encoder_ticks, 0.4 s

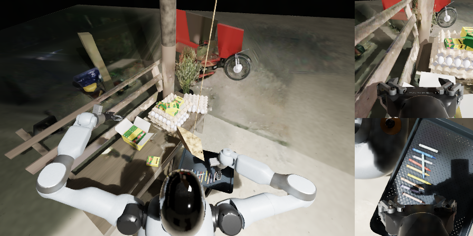R joints -121 -18 71 124 18 -35 -61, 330 -271 16, 3 6 -100, 99 14 4, 93. L joints 96 27 -54 -74 -98 29 30, 660 459 300, 75 -30 -60, -37 -93 0, 102. Camera -114 23 1113, 68 -1 -73, 1 -100 2
666,1841,2857,3456,2248,1654,1357,93,3142,2353,1431,1207,936,2383,2385,102

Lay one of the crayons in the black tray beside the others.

665,1465,2749,3431,2626,1575,1697,22,3142,2353,1431,1207,936,2383,2385,102
